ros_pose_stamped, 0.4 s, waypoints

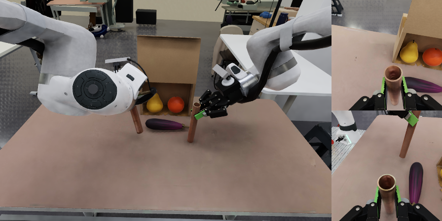R 447 -92 148, -24 83 -50, 96 27 -1, 27. L 465 146 177, 79 0 -62, 14 -97 18, 27. Camera -64 33 559, 78 -2 -62, 1 -100 4
right_pose: {position: {x: 0.4467, y: -0.0920, z: 0.1479}, orientation: {x: -0.525, y: -0.688, z: -0.300, w: 0.401}}
right_gripper: {position: 0.0270}
left_pose: {position: {x: 0.4650, y: 0.1464, z: 0.1769}, orientation: {x: 0.894, y: 0.103, z: 0.434, w: 0.050}}
left_gripper: {position: 0.0270}

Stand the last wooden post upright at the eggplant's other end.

right_pose: {position: {x: 0.4478, y: -0.0919, z: 0.1462}, orientation: {x: -0.528, y: -0.687, z: -0.301, w: 0.399}}
right_gripper: {position: 0.0626}
left_pose: {position: {x: 0.4521, y: 0.1291, z: 0.1645}, orientation: {x: 0.873, y: -0.015, z: 0.488, w: 0.022}}
left_gripper: {position: 0.0005}
